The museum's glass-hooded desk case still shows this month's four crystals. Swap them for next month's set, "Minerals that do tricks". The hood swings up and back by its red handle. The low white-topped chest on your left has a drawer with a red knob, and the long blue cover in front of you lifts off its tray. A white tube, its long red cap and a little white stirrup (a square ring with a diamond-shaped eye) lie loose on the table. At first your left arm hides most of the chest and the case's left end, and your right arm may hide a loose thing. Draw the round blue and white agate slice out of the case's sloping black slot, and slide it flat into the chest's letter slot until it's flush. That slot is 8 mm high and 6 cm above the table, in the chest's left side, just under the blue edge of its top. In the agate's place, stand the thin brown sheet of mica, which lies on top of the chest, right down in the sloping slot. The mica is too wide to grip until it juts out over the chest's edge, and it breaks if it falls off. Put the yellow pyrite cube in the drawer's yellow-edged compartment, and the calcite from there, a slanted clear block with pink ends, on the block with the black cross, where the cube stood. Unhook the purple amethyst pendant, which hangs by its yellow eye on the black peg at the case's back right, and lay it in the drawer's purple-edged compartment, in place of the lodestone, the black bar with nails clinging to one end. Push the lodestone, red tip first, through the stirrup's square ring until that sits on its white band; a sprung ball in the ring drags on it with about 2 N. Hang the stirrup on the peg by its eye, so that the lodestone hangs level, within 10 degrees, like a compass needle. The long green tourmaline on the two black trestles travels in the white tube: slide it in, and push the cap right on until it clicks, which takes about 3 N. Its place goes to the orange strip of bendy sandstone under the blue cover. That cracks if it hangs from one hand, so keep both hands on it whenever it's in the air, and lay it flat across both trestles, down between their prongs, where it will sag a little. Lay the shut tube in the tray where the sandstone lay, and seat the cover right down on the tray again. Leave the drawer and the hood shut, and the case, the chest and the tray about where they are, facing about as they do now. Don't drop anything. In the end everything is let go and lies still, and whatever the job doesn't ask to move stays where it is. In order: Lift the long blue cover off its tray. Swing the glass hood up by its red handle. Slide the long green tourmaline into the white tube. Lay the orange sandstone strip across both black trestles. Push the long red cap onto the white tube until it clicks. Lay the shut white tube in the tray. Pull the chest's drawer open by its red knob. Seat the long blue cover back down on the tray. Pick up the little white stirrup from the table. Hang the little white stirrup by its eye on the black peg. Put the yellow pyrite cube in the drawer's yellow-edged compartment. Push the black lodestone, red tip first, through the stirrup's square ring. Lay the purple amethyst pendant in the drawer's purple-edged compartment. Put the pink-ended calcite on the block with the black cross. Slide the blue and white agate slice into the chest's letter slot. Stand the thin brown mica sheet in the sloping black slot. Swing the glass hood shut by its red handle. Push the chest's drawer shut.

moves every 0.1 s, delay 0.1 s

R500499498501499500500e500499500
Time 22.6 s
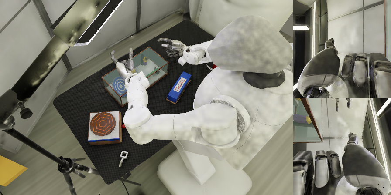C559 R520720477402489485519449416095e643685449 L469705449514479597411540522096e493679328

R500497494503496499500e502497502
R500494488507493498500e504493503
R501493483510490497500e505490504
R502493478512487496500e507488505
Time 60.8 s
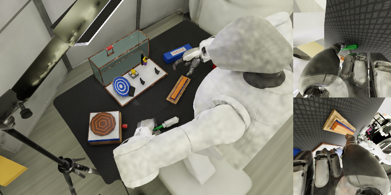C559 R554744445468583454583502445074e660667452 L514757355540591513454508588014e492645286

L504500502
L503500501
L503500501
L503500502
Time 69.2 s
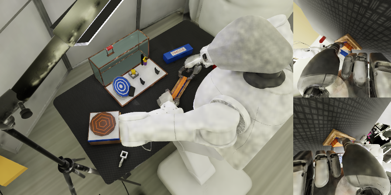C559 R559755440476587456585497447024e660670451 L540755405545576546422508563025e489669321

hold
hold
R500486500 L500486500
R500472500 L500472500
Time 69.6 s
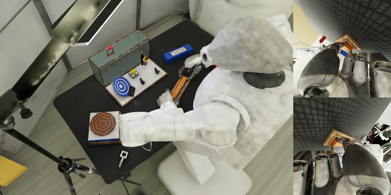C559 R559754440476587456585496447024e660669451 L540754405545576546423508563025e488668320

R492472504500503500490 L489472506501503500490
R485478507500506500490 L478477511501506500490
R483480507501507500490 L474479512500507501490
R483480506501507500490 L475480512500507501490
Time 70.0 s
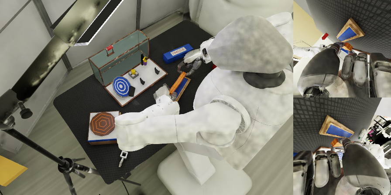C559 R556743442474587457582496443024e662666452 L534743408548576543426508567026e487661315

R486489506500505501490 L480488510501505500490
R489498505 L485497507
R489501504500502500490 L487500506500502500490
R489500504 L487500506
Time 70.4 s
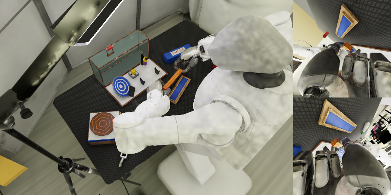C559 R549740444471587459578497437024e659666453 L525740412551576540431508572026e486657313

R489500505500502500490 L488500506500501501490
R489501504 L487501506500502501490
R489501504500502500490 L487500506
R493500503 L492500504
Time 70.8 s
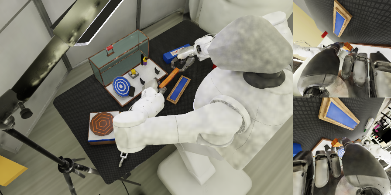C559 R545740446470586460576496435024e655667453 L520740414551577539433508574026e486657313

R493500503501501500490 L492500504500501500490
R491501504500502500490 L489500506500502500490
R489501505500502500490 L487500507
R489501505500502500490 L488500506501502500490
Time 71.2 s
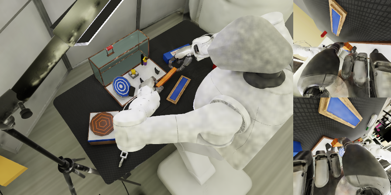C559 R542740447469587461575496434024e652668454 L516740416552577538434508575026e486657314

R489500504 L488501506
R490500504500502500490 L488501506500502500490
R490501504 L488500506
R493501503501501500490 L492500504500501501490
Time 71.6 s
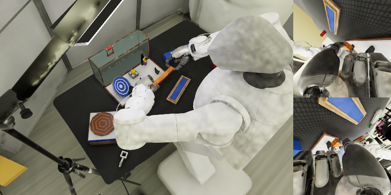C559 R537740449468587461573496432024e648668454 L511740418554576537436508577026e486657316

R493500503500502500490 L492501504500502501490
R490500504 L489500506
R489501504500502500490 L488500507500502500490
R490501504 L488501506
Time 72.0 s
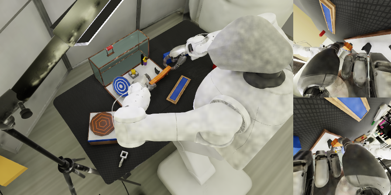C559 R533741451467587462571496430024e644669455 L506740421554576535439508579026e486658318

R489501504500502500490 L488501506500502500490
R489500504 L488501506
R490500504501502500490 L489501506500502501490
R493500502 L492500504
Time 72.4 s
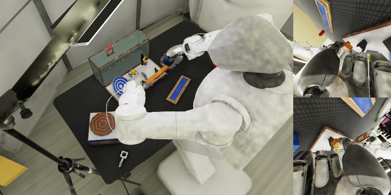C559 R529741452467587463569496428024e641670454 L501741423555576534440508580026e486658321

R494500503 L493500504
R493500503500501501490 L492500504500501500490
R493501502 L492501504
R494501503500501500490 L493501504500501500490
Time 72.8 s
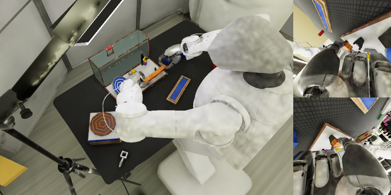C559 R526741453465587464568497427024e638671454 L498741425555577533442508581026e487659323

R494500502 L493501503
R495500502500501500490 L494500503500501500490
R496500502 L495500503
R496500502 L495501502
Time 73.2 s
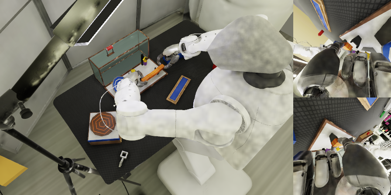C559 R524741454465587464567497426024e636671454 L495741426556576532443508582026e487659325

R496500501500501500490 L496501502
R497500501 L496500502500501500490
R497501502 L496500502
R497501502 L497501502
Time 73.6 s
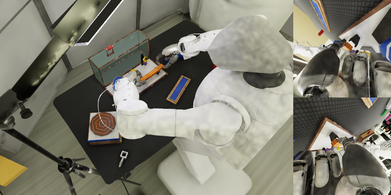C559 R522741455465587465566497425024e635671454 L493741427557576531444508582026e487660326

R498500501 L497501501
R498500501500501500490 L497500501
R497500501 L497500502500501501490
R497500501 L497500502
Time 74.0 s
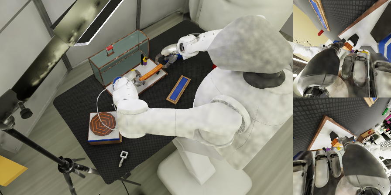C559 R521741455464587465566497425024e634672454 L492741427557576531444508583026e487660327

R497500502 L497501502
R497500502 L496501502
R498500501 L497500501
R498500501500501500490 L497500501500501500490
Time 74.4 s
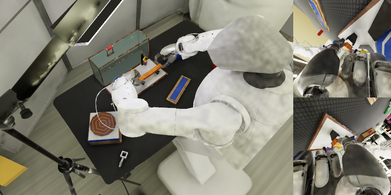C559 R520741456464587465566497425024e633672454 L490741428557577531444508583026e488660328

L498500501
hold
hold
hold
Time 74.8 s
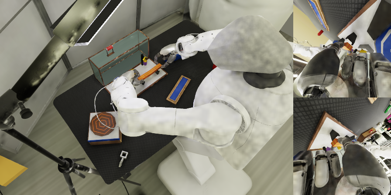C559 R519741456464587465565497424024e632672454 L490741428557576530445508583026e488661329

hold
R500502500 L500502500
R500503500 L499504500
R499503500 L499504500
R499503501 L500503500
R500503501 L500503499
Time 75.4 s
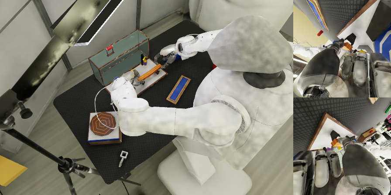C559 R519743456464587465565497424024e632673453 L490742428557577530445508583025e488661329

R500502500 L500503499
R500503500 L500503500
R500503501 L500503500
R500503501 L500504500
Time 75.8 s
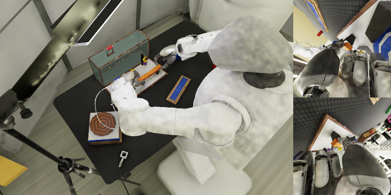C559 R519744456464587465565497424024e631673453 L490744428557577530445508583025e488662330

R500503500 L500504500
R500504500 L500503499
R500504500 L500503499
R500503501 L500504500
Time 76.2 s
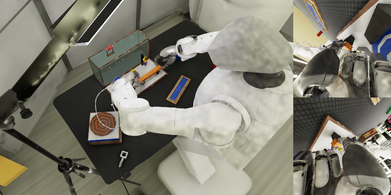C559 R519745456464587465565497424024e631674453 L490745428557577530445508583025e489663330

R500503501 L500504500
R500504500 L500504500
R500503500 L500504500
hold
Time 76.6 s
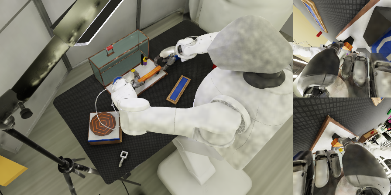C559 R519747456464587465565497424024e631674453 L490747428557577530445508583025e489664331

hold
L500500500
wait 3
R500500500500500500523 L500500500500500500521
R500500500500500500523 L500500500500500500521
R500500500500500500518 L500500500500500500517
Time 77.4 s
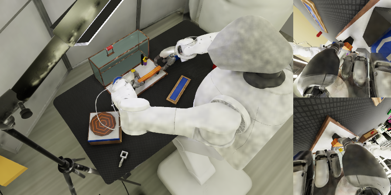C559 R519747456464587466565497424032e631674453 L489747428557576530445508583032e489664331

L500500501500500500506
hold
hold
L500500500
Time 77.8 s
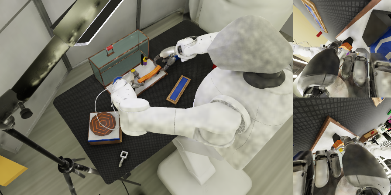C559 R519747456464587466565497424041e631674453 L489747427557577530445508583042e489664330

hold
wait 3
R500487500 L499487500
R501473500 L499475499
R516466508499502501500 L506469489
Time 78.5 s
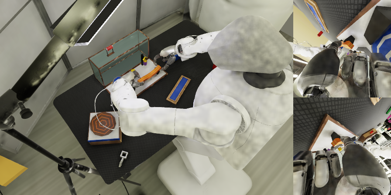C559 R519741456464587465565497424041e635672454 L489741427557576530445508583042e488660326

R531463515498504502500 L514467480
R537464518498505502500 L516467476
R537463517498505502500 L519466474
R537464518498505502500 L518466475
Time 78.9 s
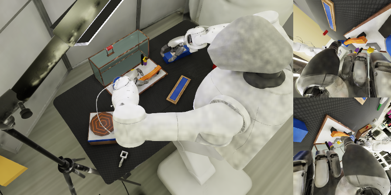C559 R534725462459584465560496420041e650665454 L498727418557576530446508584042e486652313

R537464518498504502500 L517466476
R537463517498504503500 L512460483
R537463516498505503500 L505455491
R521479509499503501500 L502473496
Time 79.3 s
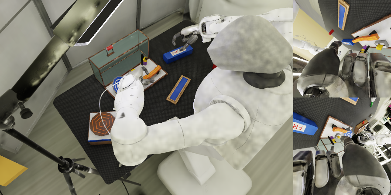C559 R547711468454582465556496417041e664660452 L503713411557577530446508584042e487646301

R505495503 L499494499
hold
hold
L501505496499500501500e500501498
L504519485496501504500e501503494
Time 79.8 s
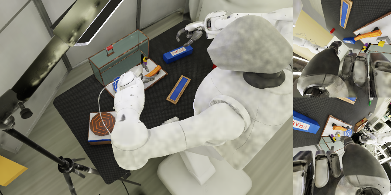C559 R551708470453581465554496416041e669658450 L503709410557577530445508583042e488645297

L506535472492501507500e503505488
L510546460490502509500e505507482
L514550451490504511500e507508478
L518550446490504512500e509508475
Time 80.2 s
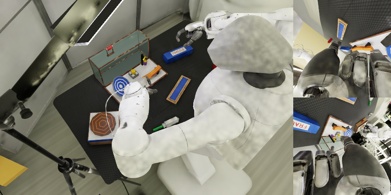C559 R551708470453581465554496416041e669658450 L507725396548586518447511584042e490648292

L522545444491504512500e511508474
L525536448493505511500e513506474
L526527454496505510500e513505475
L526518461498504509500e513503478
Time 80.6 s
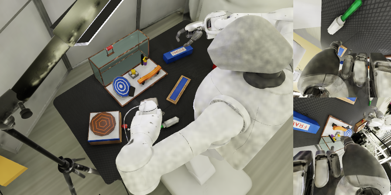C559 R551708470453581465554496416041e669658450 L518744371530595504452511587042e495651280

L522511470499503507500e511501482
L516505480499503505500e509500487
L510502489500501503500e505500492
L504501496e502500497
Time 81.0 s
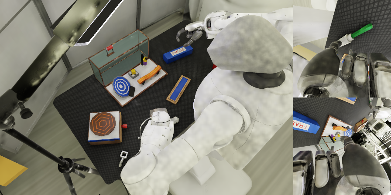C559 R551708470453581465554496416041e669658450 L526747361522597502455509589042e499651274

hold
hold
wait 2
R504504502499501501500e504500498
R516514505497503503500e513500494
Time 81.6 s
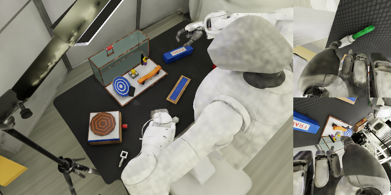C559 R551708470452581465554496416041e672658449 L526747361522598502455508589043e499651273

R532525508495507506500e525500487
R548533510494511508500e534500480
R562537510494513510500e539498473
R572537506495516511500e541497468
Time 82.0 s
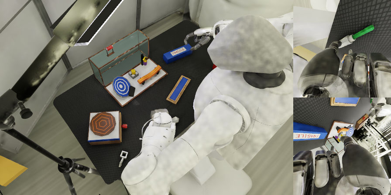C559 R567720473441573466544494411041e681658443 L526747361522598502455508589043e499651273

R580535501497518511500e540495463
R582532494499518509500e536493461
R578525488501517507500e531493460
R566514486503516507500e526495463
